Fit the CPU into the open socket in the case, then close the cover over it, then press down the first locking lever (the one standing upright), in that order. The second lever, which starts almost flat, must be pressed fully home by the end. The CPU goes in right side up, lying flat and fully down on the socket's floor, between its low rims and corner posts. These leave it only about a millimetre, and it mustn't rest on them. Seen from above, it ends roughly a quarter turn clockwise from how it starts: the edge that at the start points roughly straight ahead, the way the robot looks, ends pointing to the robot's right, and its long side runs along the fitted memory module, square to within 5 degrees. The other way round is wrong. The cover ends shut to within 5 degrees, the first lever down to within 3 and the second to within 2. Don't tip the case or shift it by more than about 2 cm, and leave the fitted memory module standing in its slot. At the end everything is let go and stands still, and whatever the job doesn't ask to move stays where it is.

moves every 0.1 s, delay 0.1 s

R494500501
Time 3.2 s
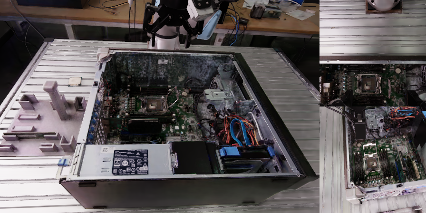C548 R513571369498600507600501505088

R488500503
R470501507499499500500
R458502510
R440503513499497500492
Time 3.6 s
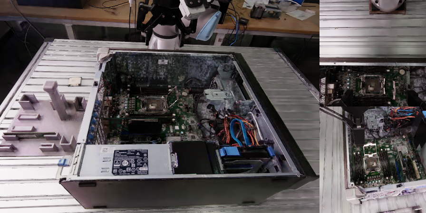C548 R506571371498600507600501506088

R433503515499497499492
R426503517498497499489
R427503517498497499500
R427503516498497500493
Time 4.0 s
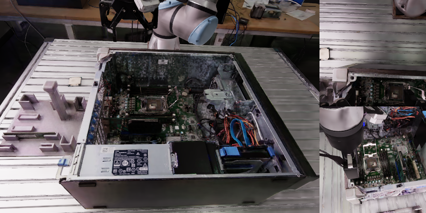C548 R482572376499600505600501510078

R426503516499497500495
R426505515498497500491
R427507516498497499495
R432519515498497499492
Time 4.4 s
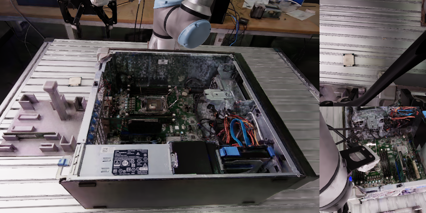C548 R455574382499600503599500514070

R436528514
R451545510499498500493
R463554509499498500500
R480563505499498500494
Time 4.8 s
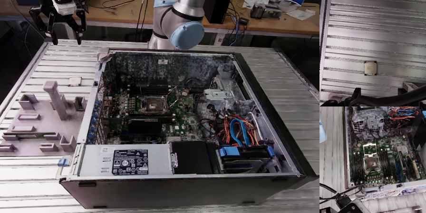C548 R434585387500600501599500516063

R489564503
R498561501
R499555501
R500539501
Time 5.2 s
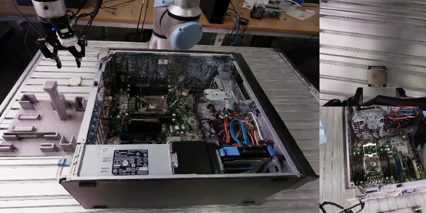C548 R430608388499600500598500518058

R500527500500499499500
R500511500
R500505500
hold
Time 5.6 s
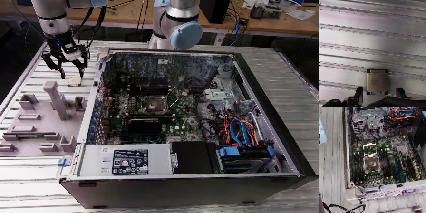C548 R430617388500600500598500519058

hold
R499505503
R498510505
R498515505
R498517503
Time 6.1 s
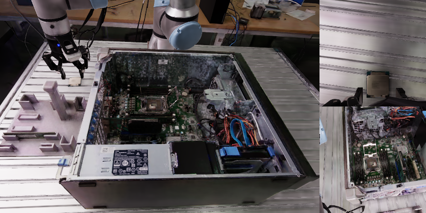C548 R430619389500600500598500519058

R499513502
R500509501
R501504500500501500468
R500503500500501500468
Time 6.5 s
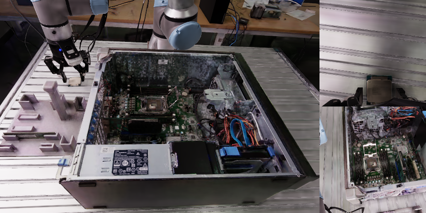C548 R429623389500600500598500519058

R500501500500501500468
R500500500500500500483
R500500500500500500484
R500500500500500500484
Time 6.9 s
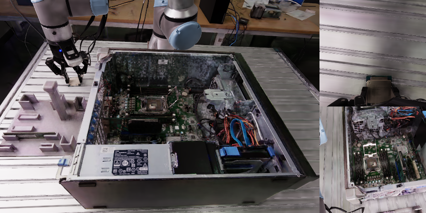C548 R429623389500600500598500518042

R500500500500500500484
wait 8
R500494500
R500488500
R500470500500503500490
R499456500499507501490
R499438499499514501490
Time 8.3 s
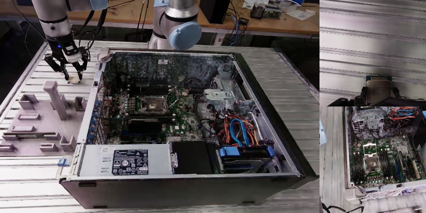C548 R430617390501600500599499516042

R499430499500519501490
R506425496500524500490
R514427494500527500490
R531437486500532501490
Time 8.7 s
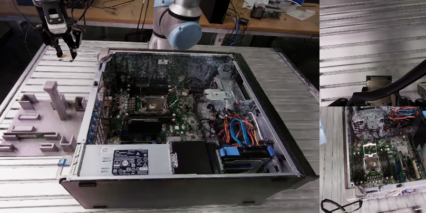C548 R431593389501600500600499491042

R544446481500535501490
R559466475500536501490
R564478473500535500490
R568492471500533500490
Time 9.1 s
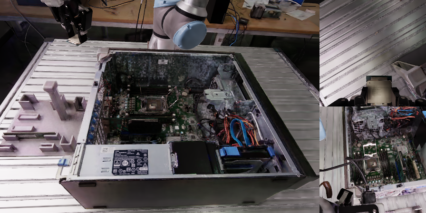C548 R448575382500600500586500449042

R569496472500533500490
R569500472500532500490
R570500472500532500490
R570500472500531500490
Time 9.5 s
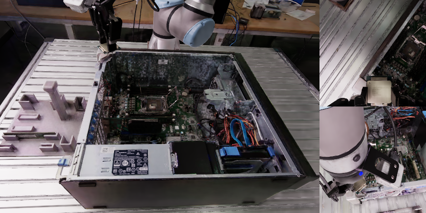C548 R470574373500600500562500421042

R570500472500532500490
R563507474500529500490
R555514476500527501490
R534535485500518501490
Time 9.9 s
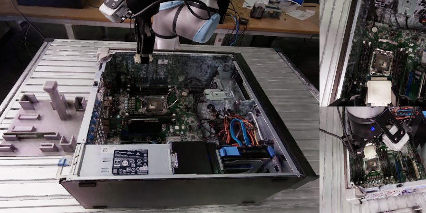C548 R497575361500600500523500403042

R519551492500513500490
R505562499500506500490
R503561500500505500490
R501555503
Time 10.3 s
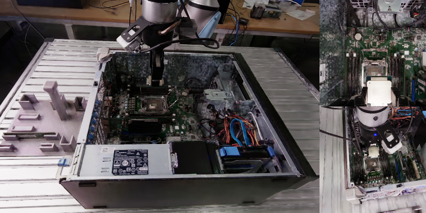C548 R504590358500600500507500400042

R500550505
R500535505
R499525504
R499510501
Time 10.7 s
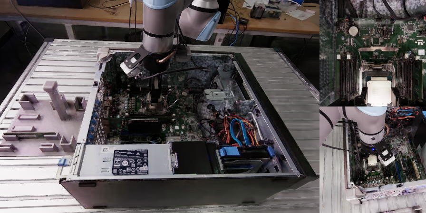C548 R504610360500600500505500400042

R499504501
hold
hold
R500505500
R500510500
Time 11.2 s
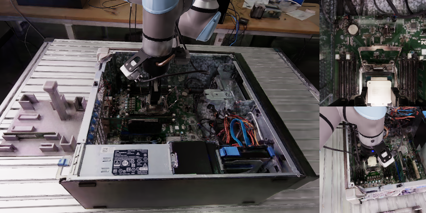C548 R504612360500600500505500400042

R500514501
R500512501
R500508501
R500505500
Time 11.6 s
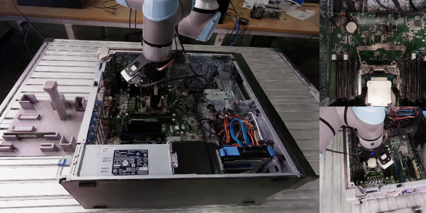C548 R504616360500600500505500400042

hold
hold
hold
hold
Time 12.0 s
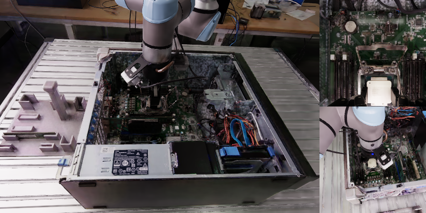C548 R504617360500600500505500400042

hold
hold
hold
R500501500
hold
R500501500
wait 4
R500501500500501500514
hold
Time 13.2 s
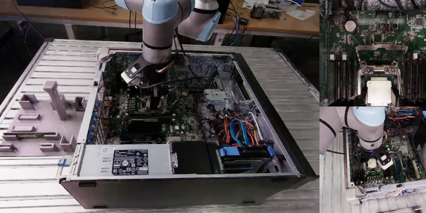C548 R504617360500600500505500400042

hold
R500500500500500500496
R500500500500500500490
R500500500500500500491
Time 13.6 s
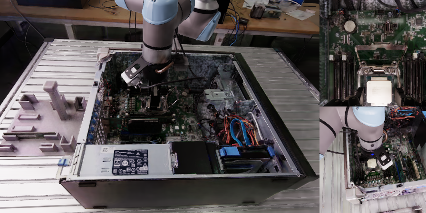C548 R504617360500600500505500400050

hold
hold
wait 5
R500493500
R500486500500499500500
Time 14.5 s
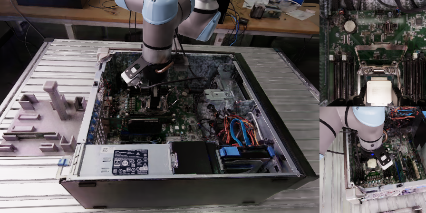C548 R504617360500600500505500400046

R502476497500485500494
R503473495500472500494
R506472493499461500488
R506474494499460500494
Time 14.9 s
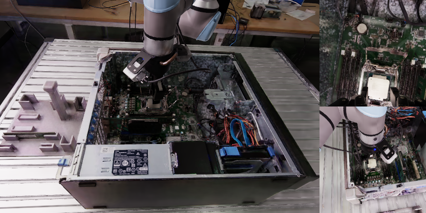C548 R505610360500600501526501404040

R509477495499459500489
R510479496500460500494
R513484497500461500491
R514487498500463500500
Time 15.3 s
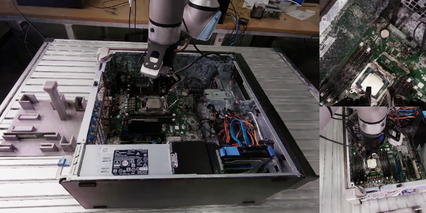C548 R508602358500600500570500429029

R520492502500462500495
R524494505500460500500
R527497507499460500500
R527500508500462500500
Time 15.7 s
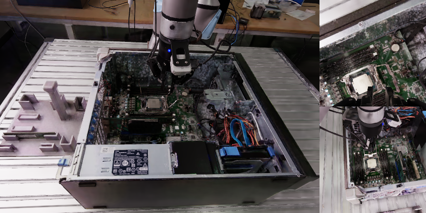C548 R515599359500600500596500471024

R520501505500472500500
R514501503500481500500
R506500502500492500500
R503500501499497500500
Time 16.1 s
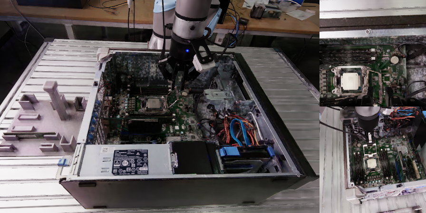C548 R522599361500600500600500504024

hold
hold
hold
hold
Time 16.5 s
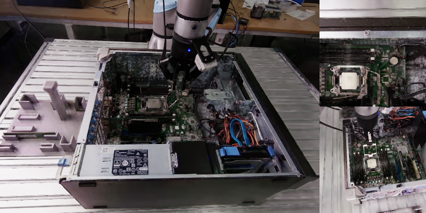C548 R523599361500600500600500505024

R500504499
R500510499
R498515500
R497516500
R488507500
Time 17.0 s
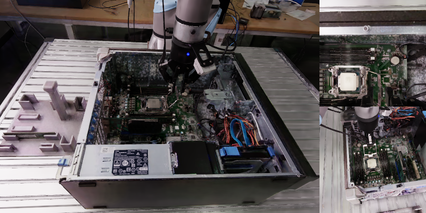C548 R522603361500600499600500505024

R481499499
R472495499
R470496497
R469503497
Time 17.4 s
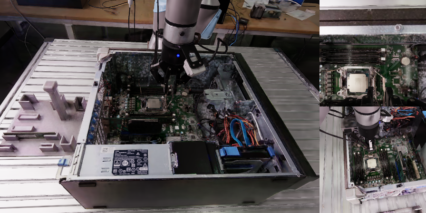C548 R515603361500600500600500505024

R471508497
R474515498
R478518500
R481519500
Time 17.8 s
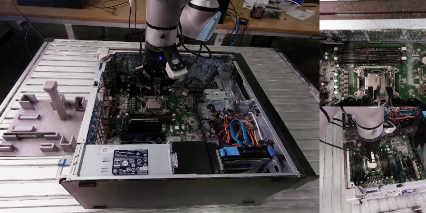C548 R506605360500600499600500505024

R482518499
R484513499
R486509499
R492504500
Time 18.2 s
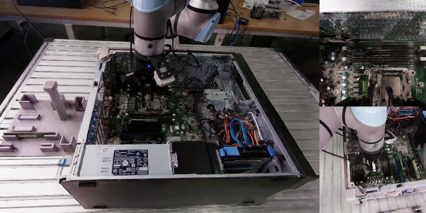C548 R499612360500600500600500505024

R497502500
hold
hold
R494497500501500502493
R489493500502500503493
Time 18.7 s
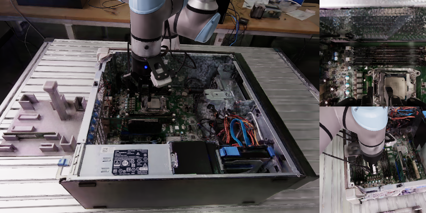C548 R497612360500600500600500505024

R474483501503500508480
R465475502504500511487
R466475514507500511483
R476481525510500507495
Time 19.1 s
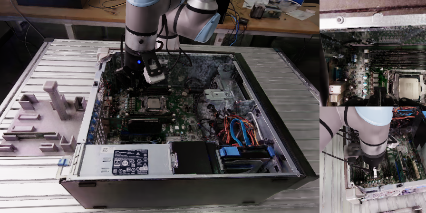C548 R489608360492600503600508505005

R494489528510500502495
R504492523509500500500
R518496513505501496500
R525497506502501495500
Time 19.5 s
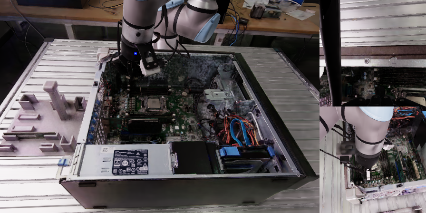C548 R485603369487598515599512506000

R531501500500501493500
R533505500500500493500
R532514501500500493500
R532521502500500495500
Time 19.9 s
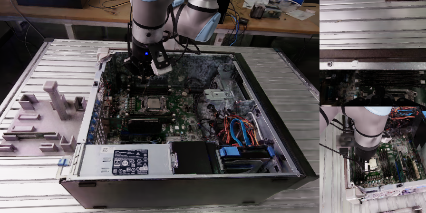C548 R495603371495598517600505505000

R525525502
R520526501
R511521501
R507518501
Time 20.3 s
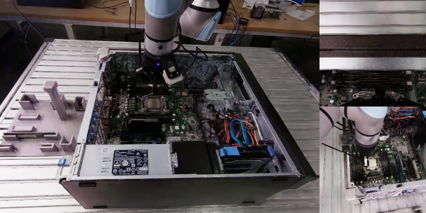C548 R505612371499599517600500505000

R503510501
R501507501
R501503502
R501502501
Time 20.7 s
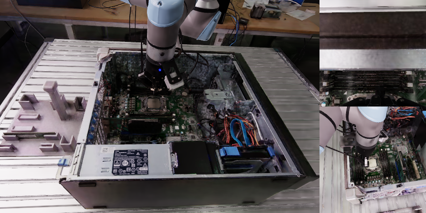C548 R506615371499599517600500505000

hold
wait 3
R500494499
R500488497
R494486481496500500500
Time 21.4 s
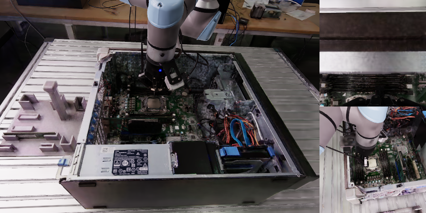C548 R506615371499598518600500505000

R489489467493500500500
R484494454489500499500
R482497450488500499500
R484504457490500500500
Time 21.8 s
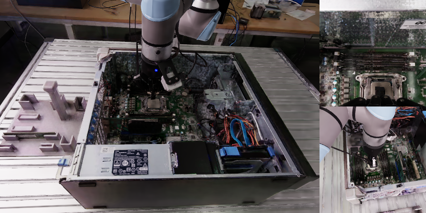C548 R503612360500600509600500505000

R487508466493500500500
R493512483496500500500
R496512492
R499509499
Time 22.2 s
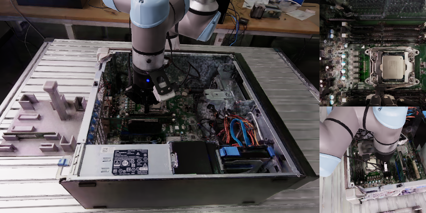C548 R499615349500600500600500506000

R499505499
R499502500
hold
hold
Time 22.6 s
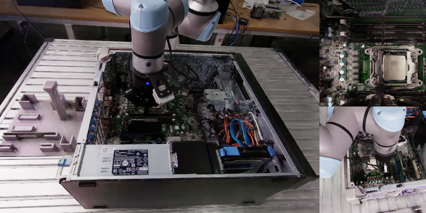C548 R499617349500600500600500506000

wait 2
R499494499
R499489499
R500474499500500500514
R501464499500500500506
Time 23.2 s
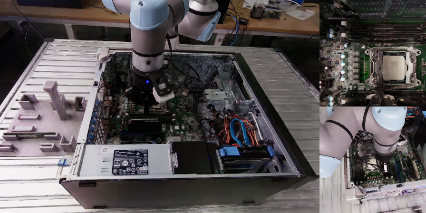C548 R499615349500600500600500506000

R503462500500500500523
R505468500499500501512
R506474500499500501534
R506475500499500501523
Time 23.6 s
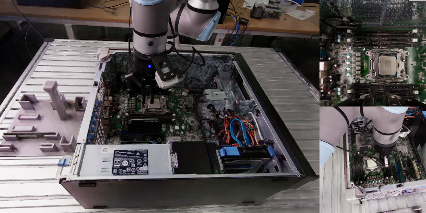C548 R499604350501600501600499505018

R506477500500500500536
R506477500500500500525
R506477500500500500536
R506477500500500500526
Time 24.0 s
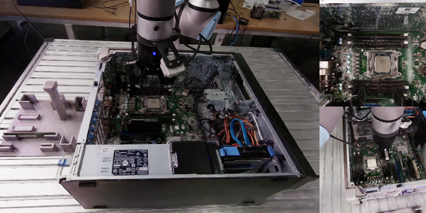C548 R502595350500600500600500505055

R506480500499500500529
R505482500499500500520
R503489500499500500511
R501494499
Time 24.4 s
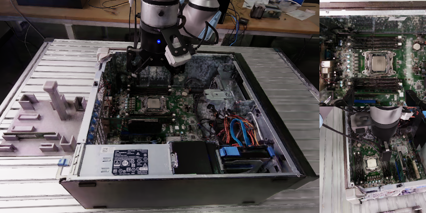C548 R504588350500600500600500505086

hold
hold
hold
hold
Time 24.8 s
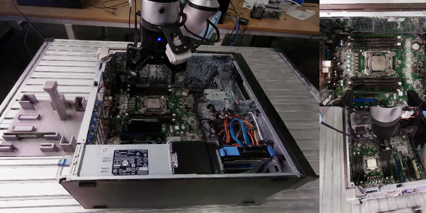C548 R504588350500600500600500505087

hold
hold
hold
hold
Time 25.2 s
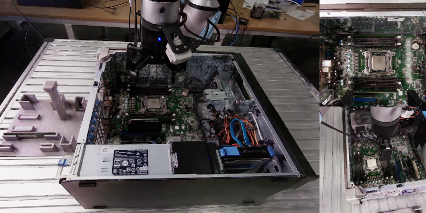C548 R504587350500600500600500505087

hold
hold
hold
hold
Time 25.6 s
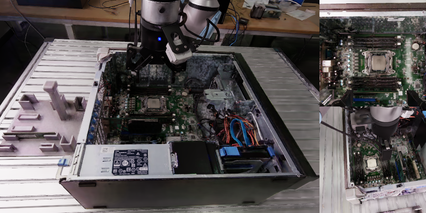C548 R504587350500600500600500505087

done
